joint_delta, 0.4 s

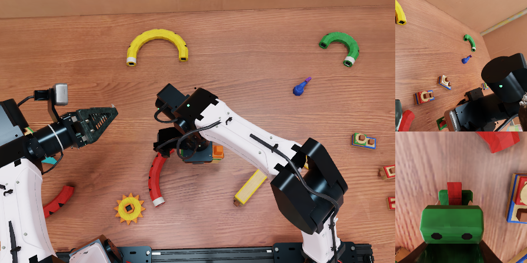R joints 46 116 92 -67 -4 -45, 255 31 93, -6 3 -100, 100 1 -6, 29. L joints 27 73 54 -42 70 3, 298 222 257, 57 -77 -29, -30 -52 80, 91. Camera 19 24 908, 34 1 -94, -2 -100 -1

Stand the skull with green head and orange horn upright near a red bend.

R578475459510590374471 L504500493492518502500
